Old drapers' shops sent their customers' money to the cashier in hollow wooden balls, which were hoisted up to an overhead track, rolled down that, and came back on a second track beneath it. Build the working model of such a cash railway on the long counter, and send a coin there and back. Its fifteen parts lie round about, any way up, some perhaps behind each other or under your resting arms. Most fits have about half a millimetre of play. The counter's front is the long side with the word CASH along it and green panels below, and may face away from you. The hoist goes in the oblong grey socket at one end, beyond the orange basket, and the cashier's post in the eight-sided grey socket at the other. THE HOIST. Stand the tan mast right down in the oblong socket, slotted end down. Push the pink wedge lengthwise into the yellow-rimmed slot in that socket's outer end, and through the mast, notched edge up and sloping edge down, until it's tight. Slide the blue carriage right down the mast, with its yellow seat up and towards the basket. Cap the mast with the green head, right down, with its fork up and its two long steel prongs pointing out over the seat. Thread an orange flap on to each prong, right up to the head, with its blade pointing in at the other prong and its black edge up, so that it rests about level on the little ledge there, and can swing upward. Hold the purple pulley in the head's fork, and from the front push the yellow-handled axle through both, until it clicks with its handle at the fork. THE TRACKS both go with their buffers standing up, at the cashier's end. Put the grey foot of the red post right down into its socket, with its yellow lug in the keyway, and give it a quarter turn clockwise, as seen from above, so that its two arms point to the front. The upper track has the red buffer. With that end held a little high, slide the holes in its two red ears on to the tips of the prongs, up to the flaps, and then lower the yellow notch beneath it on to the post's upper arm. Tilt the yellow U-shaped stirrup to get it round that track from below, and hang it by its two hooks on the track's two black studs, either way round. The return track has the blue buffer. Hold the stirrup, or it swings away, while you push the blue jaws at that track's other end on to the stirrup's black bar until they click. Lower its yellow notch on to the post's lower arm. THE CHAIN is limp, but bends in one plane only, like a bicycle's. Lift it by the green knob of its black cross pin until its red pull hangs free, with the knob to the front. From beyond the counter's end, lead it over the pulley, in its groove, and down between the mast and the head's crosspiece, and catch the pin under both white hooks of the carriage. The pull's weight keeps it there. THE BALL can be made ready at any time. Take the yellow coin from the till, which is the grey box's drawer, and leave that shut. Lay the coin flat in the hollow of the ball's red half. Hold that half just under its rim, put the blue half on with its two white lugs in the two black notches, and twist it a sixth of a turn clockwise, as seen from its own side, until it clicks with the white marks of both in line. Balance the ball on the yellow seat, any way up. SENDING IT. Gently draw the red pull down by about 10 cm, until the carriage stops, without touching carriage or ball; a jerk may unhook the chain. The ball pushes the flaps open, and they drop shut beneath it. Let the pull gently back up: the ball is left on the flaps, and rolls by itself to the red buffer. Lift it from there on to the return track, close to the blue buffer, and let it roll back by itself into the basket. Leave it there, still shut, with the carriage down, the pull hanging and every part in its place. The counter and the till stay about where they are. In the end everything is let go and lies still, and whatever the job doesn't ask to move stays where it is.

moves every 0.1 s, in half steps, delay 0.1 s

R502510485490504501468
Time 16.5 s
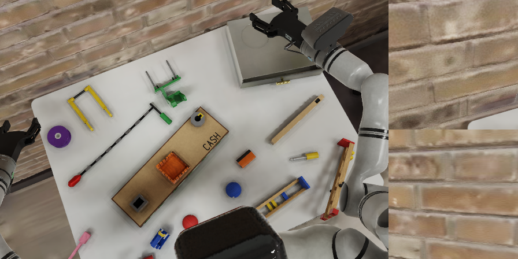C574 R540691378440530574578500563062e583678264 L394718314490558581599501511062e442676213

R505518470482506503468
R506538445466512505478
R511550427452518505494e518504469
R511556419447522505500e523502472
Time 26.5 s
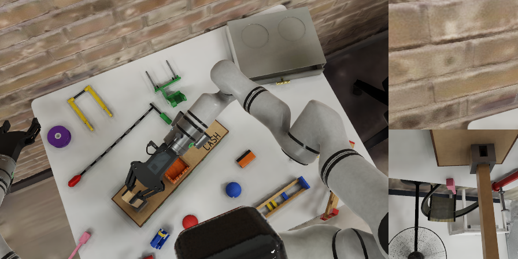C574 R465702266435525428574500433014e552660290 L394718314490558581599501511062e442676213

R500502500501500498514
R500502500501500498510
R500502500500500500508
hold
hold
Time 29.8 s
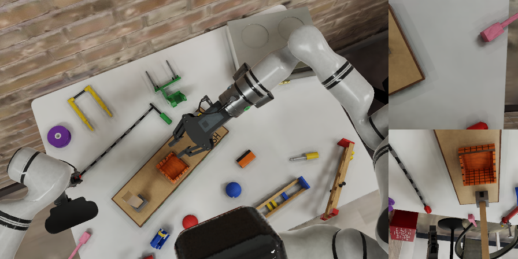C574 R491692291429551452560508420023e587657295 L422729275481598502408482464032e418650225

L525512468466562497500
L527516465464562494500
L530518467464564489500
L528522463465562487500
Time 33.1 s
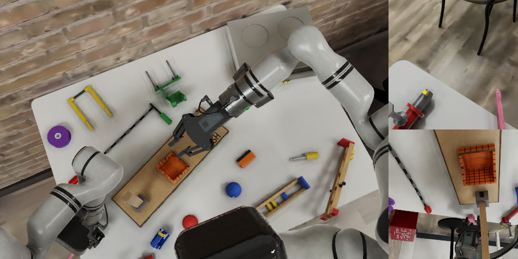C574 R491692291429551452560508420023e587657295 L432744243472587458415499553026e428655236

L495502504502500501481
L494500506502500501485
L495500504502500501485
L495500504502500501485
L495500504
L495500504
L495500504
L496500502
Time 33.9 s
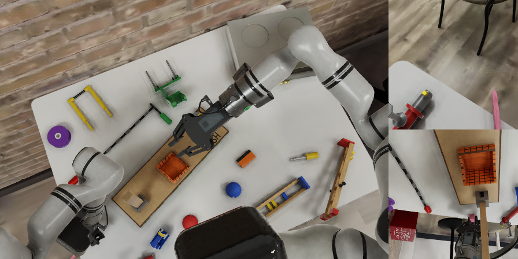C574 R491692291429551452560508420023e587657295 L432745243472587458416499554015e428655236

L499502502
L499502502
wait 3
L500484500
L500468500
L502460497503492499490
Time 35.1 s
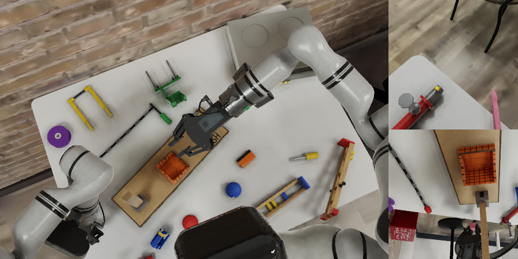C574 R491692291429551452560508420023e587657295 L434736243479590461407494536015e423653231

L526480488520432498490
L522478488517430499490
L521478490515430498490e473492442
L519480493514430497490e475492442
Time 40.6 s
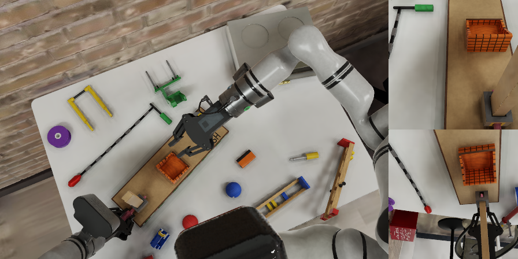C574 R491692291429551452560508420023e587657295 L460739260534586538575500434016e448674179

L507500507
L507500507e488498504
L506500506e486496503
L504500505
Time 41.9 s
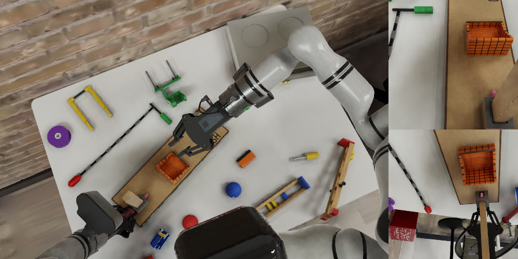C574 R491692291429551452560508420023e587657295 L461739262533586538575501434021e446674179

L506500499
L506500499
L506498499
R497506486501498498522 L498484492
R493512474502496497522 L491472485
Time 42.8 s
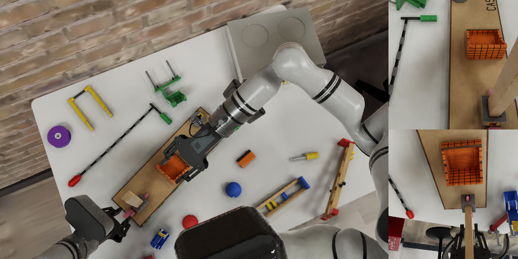C574 R488698278436558449566507425044e584660293 L458729259533586539575501434025e442672177

R473550393509480489500 L502440497
R471548392509480486500 L502454497
R474544399507482488500 L502476497
R474542406508482491500 L502492497
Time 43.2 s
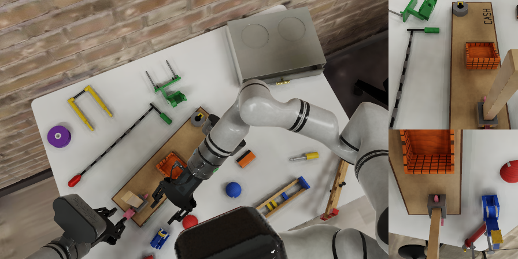C574 R482710254451567445577503436044e575664291 L458718258533586539575501434025e436669179

R481530433506486494500 L502500497
R486516455502492497500
R495508482
R498502492
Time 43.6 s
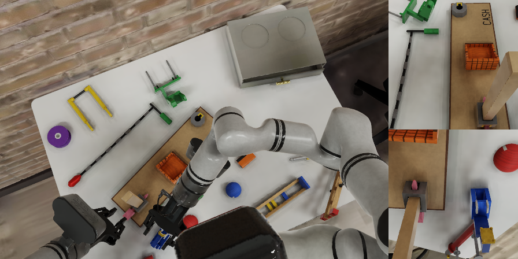C574 R480714245456570444580502441044e568666289 L458718258533586539575501434025e436669179

hold
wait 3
R504518505
R508536510
R514562519497500498500
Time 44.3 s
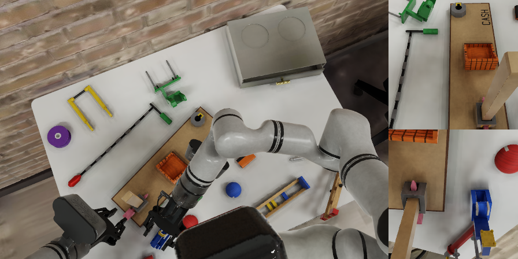C574 R480717245457570444581503441044e568666288 L458718258533586538575501434025e436669179

R517578522e509504494
R519580522498500496500e504502498
R517570522
R505552508
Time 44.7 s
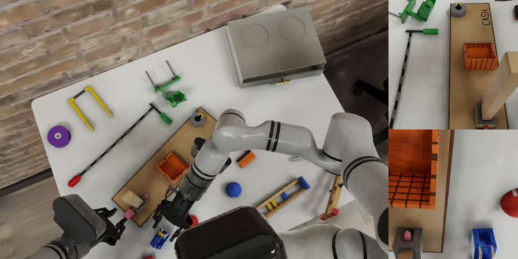C574 R484732250458571443581501442044e569668287 L458718258533586538575501434025e436669179

R493534489
R487526480
R486526477e479500499
R486524477e479496503
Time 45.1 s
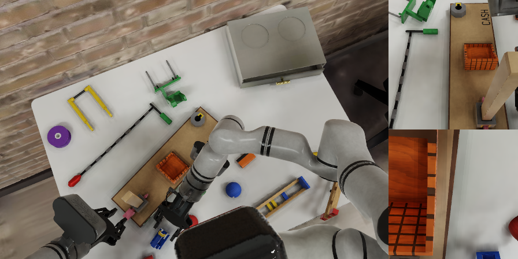C574 R483740248458570443581500442044e567669284 L458718258533586538575501434025e436669179

R485518483
R492510490498498499460
R497502493498498499460
R498498499500500500468
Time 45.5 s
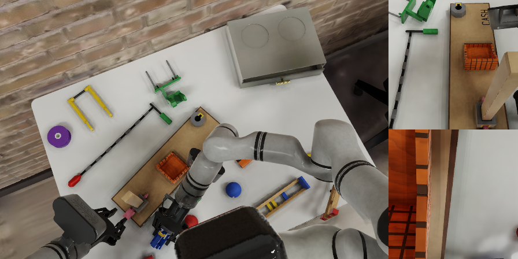C574 R481744246459570442582500442031e564669284 L458718258533586538575501434025e436669179

R498498499500500500472
R498498499499500502472
R501498498499500502472
hold
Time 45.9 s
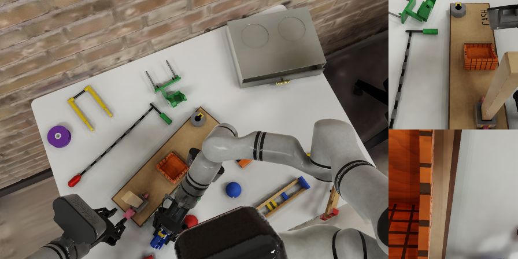C574 R481744246459570442582500442029e564669284 L458718258533586538575501434025e436669179

hold
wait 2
R500484500 L490498505501498503500
R500468500 L478494512502498504500
R501450503503496502490 L452488527505494510500
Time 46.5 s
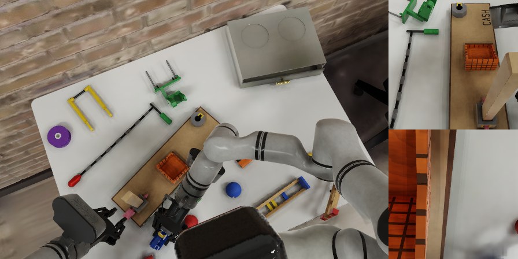C574 R480741245458570442581500442029e565669285 L457717259532586539575501434025e435669180

R498436506504494505490 L435484535508492514500
R495408511510484514490 L443488530507492511500
R495388516517474522490e503448554 L458494518504494509500
R490378520525464532490e495442556 L477498509
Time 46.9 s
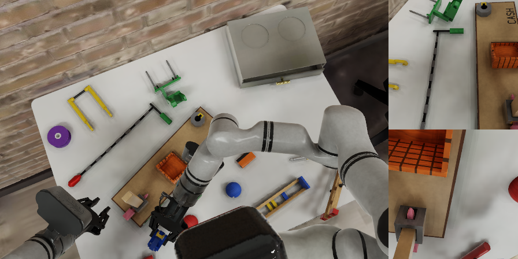C574 R480722246458570441587512452029e567662292 L447715264525587544578509438025e432667182

R489382524530456538490 L487498506
R487396520531452541490 L492500502
R488410519531452541490 L493500500
R490428520533452542490 L493502500
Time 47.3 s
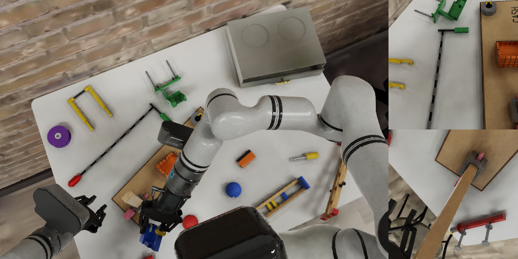C574 R477702249457570442590541484029e565653300 L446714265524587544578510438025e431667182

R488438519533450542490 L493502500
R488450519534450540490 L493502500
R487456518533452542490 L493502500
R488466519531452541490 L493502500
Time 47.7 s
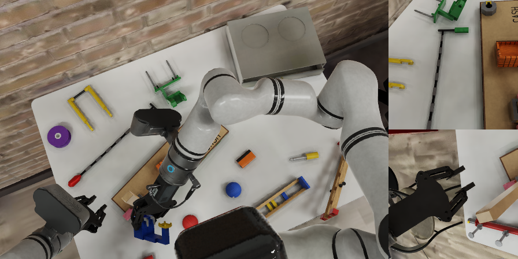C574 R475690253456570444569566529029e562646303 L446714265524587544578510438025e431667182

R488470519532452539490 L496500500
R487474518534452540490
R487478518533452542490
R488486519532452539490
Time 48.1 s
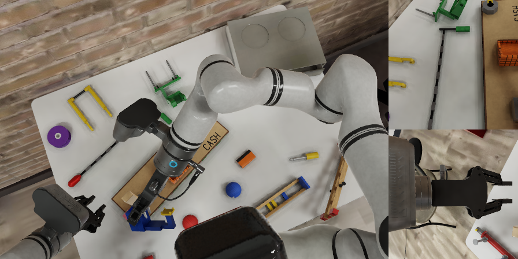C574 R473685257455570445530570565029e559643305 L446714265523587544578511438025e431667182

R487488518532452539490
R486490515532452539490
R488494516532452539490
R487498518534452540490
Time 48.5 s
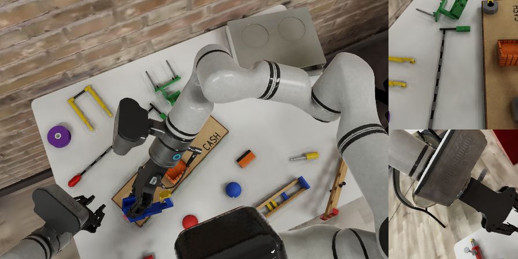C574 R470683261455570445483553583029e558642305 L446714265523587544578511438025e431667182

R487498518534452540490
R485500516533452538490
R484504518533452538490
R487504513527462532490e488510493
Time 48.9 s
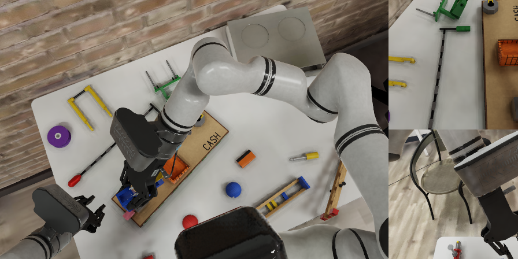C574 R468683265454571447440520578029e556642304 L446714265523587544578511438025e431667182

R491502511520472525490
R495514504510484514490
R498524503502494504490
R497516501
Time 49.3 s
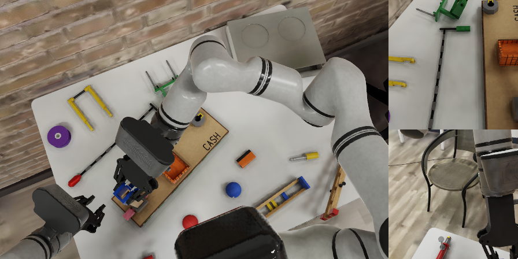C574 R466685266453571447426500567029e555644303 L446714265523587544578511438025e431667182

R498504499
hold
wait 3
R497500498
R494502498
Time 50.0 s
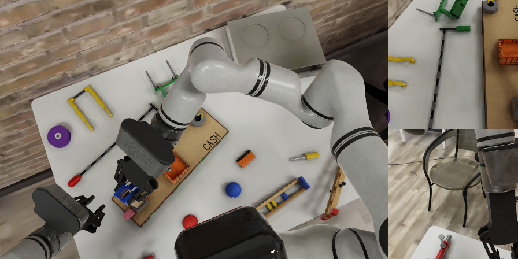C574 R466687266453570447425500566029e555645303 L446714265523587544578511438025e431667182

R496506500
R498510499
R498512499
R499512502
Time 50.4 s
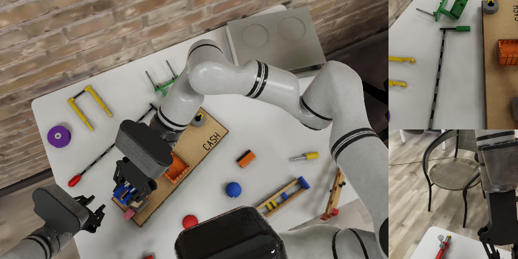C574 R466688266453570447425500566029e554645302 L446714265523587544578511438025e431667182

R499510502
R500510500
R500508500
hold
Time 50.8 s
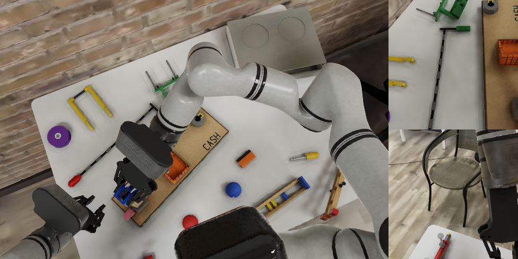C574 R466690266453570447425501567029e554646302 L446714265523587544578511438025e431667182

hold
hold
R500528500
R500558500
R503572499
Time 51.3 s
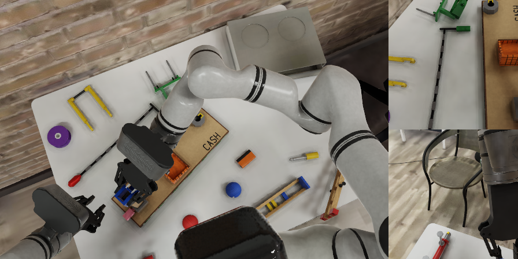C574 R465694266453570447425500566029e555648301 L446714265523587544578511438025e431667182

R501570498
R500572500
R500572500
R501568498
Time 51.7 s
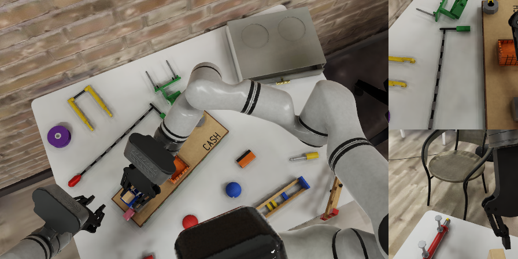C574 R466710266453570446425500566029e555655296 L446714265523587544578511438025e431667182

R501562498
R500542500
R500534500
R500532500
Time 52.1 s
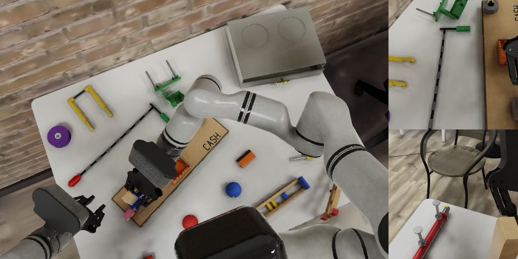C574 R466719266453570447425500566029e555658294 L446714265523587544578511438025e431667182

R503530499e499498502
R503524499e500494504
R502518501498502499490
R500514500
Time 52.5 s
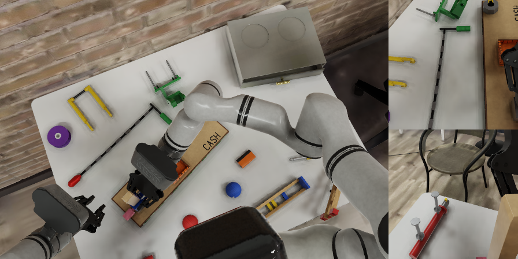C574 R466725266453570447426501567029e555659293 L446714265523587544578511438025e431667182

R500514500
R502516501
R502516501
R502514501e497492505
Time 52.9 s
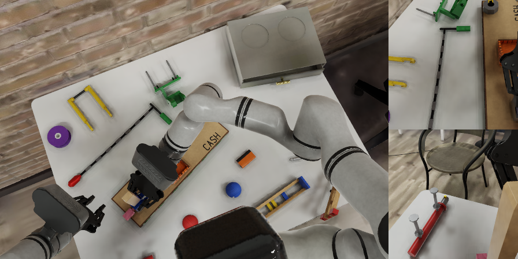C574 R466728266453570446426501567029e554659292 L446714265523587544578511438025e431667182

R502508501e497490508
hold
hold
hold
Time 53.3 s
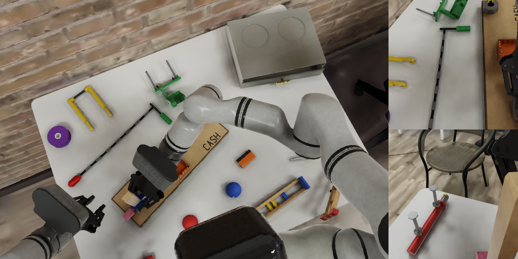C574 R466729266452570446426501567029e554659293 L446714265523587544578511438025e431667182

R502500501501500498514
R502500501501500498510
R500500500500498500509
hold
hold
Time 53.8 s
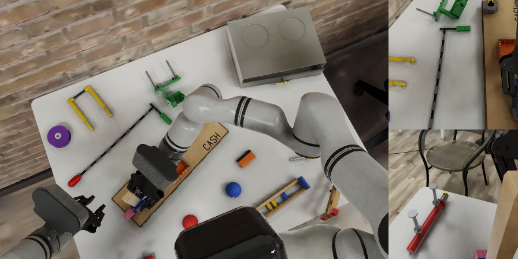C574 R466729266453570447426501567038e554658293 L446714265523587544578511438025e431667182

hold
R499482497
R498466499499502502500
R501456506502502501520
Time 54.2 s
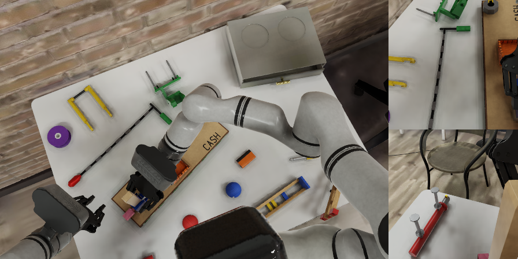C574 R465727265453570446426502567038e554658294 L446714265523587544578511438025e431667182

R507454511503500499520
R517468525508494503514
R524480537514492504500
R548490563529484507500
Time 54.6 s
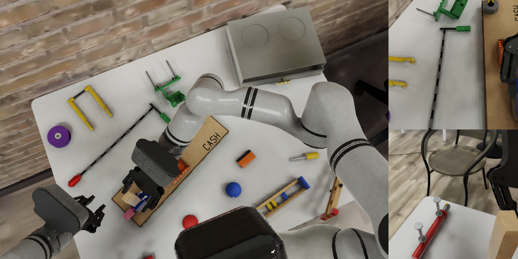C574 R467719268453571447424498565057e558654298 L446714265523587544578511438025e431667182

R566492587541474507500
R577504610551466502500
R574508615557460500500
R561514617557456496500
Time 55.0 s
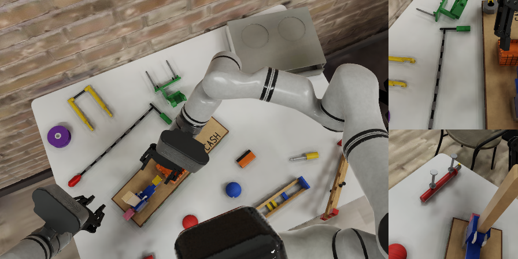C574 R480718285459583461413477543058e564647303 L446714265523587544578511438025e431667182

R553520619556456493500
R534520619556454493500
R523522621556454490500
R504514621555454488500
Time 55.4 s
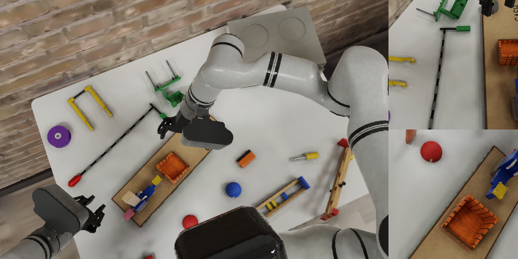C574 R489722309472595486404472499058e563639307 L446714265523587544578511438025e431667182

R494506622556454486500
R477492615554456487500
R470484611551458487500
R471482579537470490500
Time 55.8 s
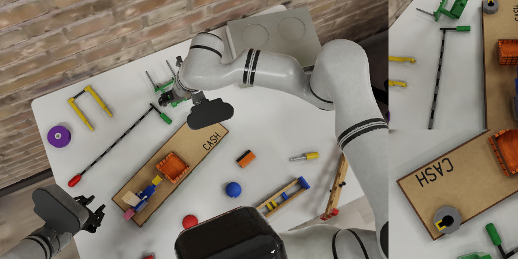C574 R488723334482597517409490460058e554634307 L446714265523587544578511438025e431667182

R480486547523482493500
R488492519511490498500
R496498507
hold
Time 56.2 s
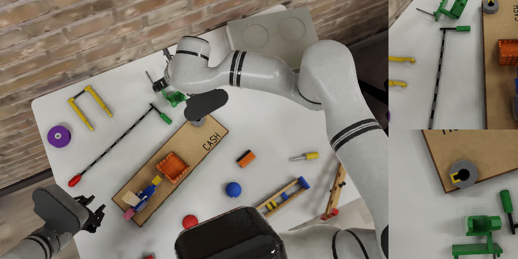C574 R484720343482594529414500449058e549632306 L446714265523587544578511438025e431667182

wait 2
R510506488495500497500
R518510471488500493500
R526514459480500490500
R526516452479500489500
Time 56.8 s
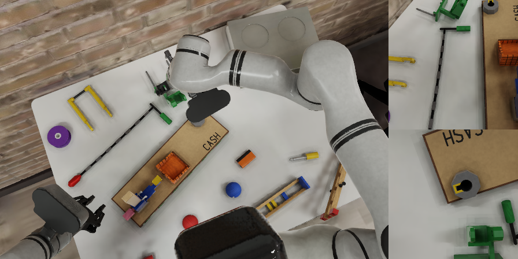C574 R487722339486596524415500448058e549632305 L446714265523587544578511438025e431667182

R517522466486502491500
R506528483493500496500
R500532496
R497534501
